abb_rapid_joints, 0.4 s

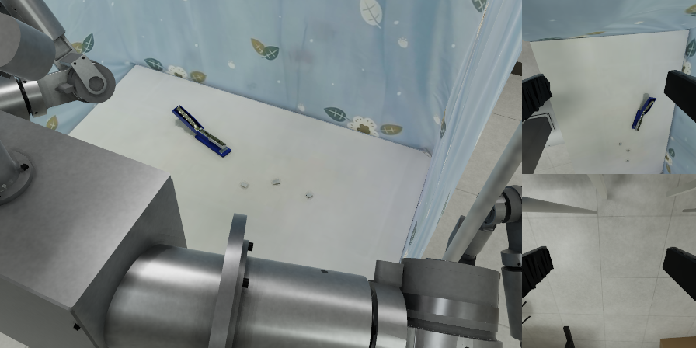R joints 115 -35 -92 -109 58 129 -55, 336 -544 106, -3 -1 -100, 100 -2 -3, 96. L joints 11 105 -111 -110 90 144 -20, 402 505 343, 21 2 -98, 98 -5 21, 96. Camera -243 -385 1065, 58 26 -77, 41 -91 0
T_ROB_R: MoveAbsJ [115.5,-34.5,-92.4,-109.0,58.5,128.9,-55.1], vmax, fine, tool0;
T_ROB_R: g_MoveTo 96.0;
T_ROB_L: MoveAbsJ [10.8,104.7,-110.6,-109.8,90.1,144.0,-20.0], vmax, fine, tool0;
T_ROB_L: g_MoveTo 96.0;

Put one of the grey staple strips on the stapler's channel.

T_ROB_L: MoveAbsJ [12.1,105.1,-109.5,-107.4,85.9,141.7,-17.8], vmax, fine, tool0;
